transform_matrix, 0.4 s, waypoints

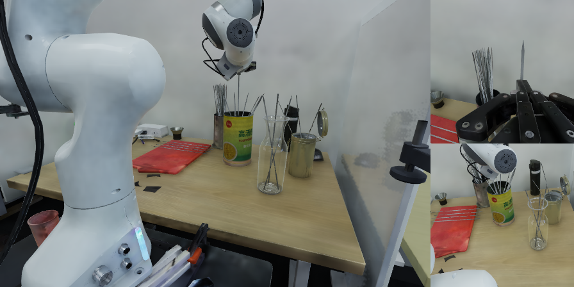R 681 15 385, 90 35 -26, 37 -93 1, 3. Camera -218 -335 386, 85 43 -31, 45 -89 0
matrix: 0.238 0.370 0.898 0.681 0.108 -0.929 0.354 0.015 0.965 0.013 -0.261 0.385; gripper: 0.003

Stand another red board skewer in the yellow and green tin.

matrix: 0.228 0.360 0.905 0.674 0.087 -0.933 0.349 0.008 0.970 -0.001 -0.244 0.334; gripper: 0.000
